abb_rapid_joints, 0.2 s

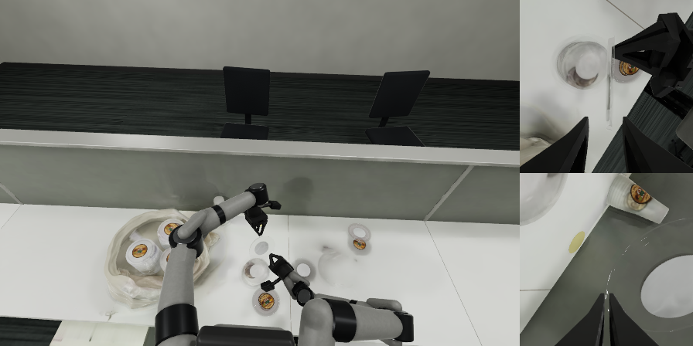R joints -34 64 -82 -124 -71 32 -2, 402 -60 160, 78 51 -36, 4 54 84, 4. L joints -82 9 -68 -68 20 78 -85, 449 0 279, -33 -19 -93, -80 -47 38, 28. Camera -101 -22 1197, 69 3 -72, 6 -100 2
T_ROB_R: MoveAbsJ [-34.3,63.5,-82.3,-124.2,-71.5,32.3,-2.4], vmax, fine, tool0;
T_ROB_R: g_MoveTo 3.9;
T_ROB_L: MoveAbsJ [-81.7,9.4,-67.5,-68.4,20.1,78.1,-85.1], vmax, fine, tool0;
T_ROB_L: g_MoveTo 27.8;

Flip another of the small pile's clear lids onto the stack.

T_ROB_R: MoveAbsJ [-34.4,63.5,-82.4,-124.2,-71.6,32.5,-2.4], vmax, fine, tool0;
T_ROB_R: g_MoveTo 0.0;
T_ROB_L: MoveAbsJ [-81.0,10.0,-66.9,-69.3,20.8,78.5,-84.2], vmax, fine, tool0;
T_ROB_L: g_MoveTo 29.4;
